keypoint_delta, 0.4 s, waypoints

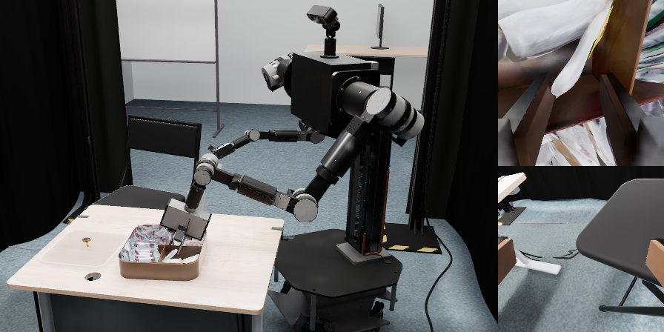R -229 829 2315, -87 36 -33, -22 32 92, 74. L -243 840 1521, -36 92 16, -93 -37 5, 26. Base. Camera 894, 0 34 94, 100 0 0

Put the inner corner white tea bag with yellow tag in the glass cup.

R500500500 L497500499505501499496498500 B500500500
